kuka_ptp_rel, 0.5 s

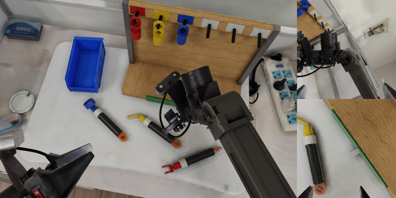R joints 33 113 115 -64 -2 -19, 399 -35 152, 33 28 -90, 78 -63 9, 50. L joints -60 38 61 -18 -20 -60, 190 117 396, 76 -65 4, -31 -31 90, 88. Camera 120 1 817, 40 8 -91, 19 -98 0

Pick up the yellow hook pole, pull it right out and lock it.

R: PTP_REL {A1 3.39, A2 12.92, A3 14.17, A4 -8.25, A5 -1.01, A6 -2.71}
R: GRIP(49.7)
L: PTP_REL {A1 -7.96, A2 4.14, A3 6.71, A4 -1.54, A5 -3.18, A6 -6.33}
